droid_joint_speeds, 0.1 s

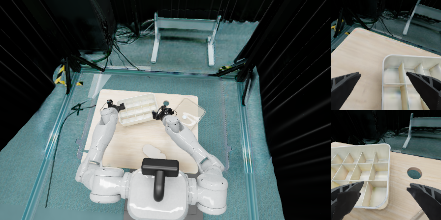R joints -65 -75 42 -89 54 35 -29, 521 53 110, 69 39 -61, 39 -91 -15, 79. L joints 79 -53 -79 -93 -73 42 42, 528 367 112, 65 15 -74, 33 -94 11, 79. Camera -27 -16 1273, 43 2 -90, 8 -100 1

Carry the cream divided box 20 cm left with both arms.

[0.03, -0.05, -0.10, 0.28, -0.09, -0.23, 0.14, 0.50, -0.15, -0.03, 0.17, 0.31, 0.16, -0.15, -0.22, 0.51]
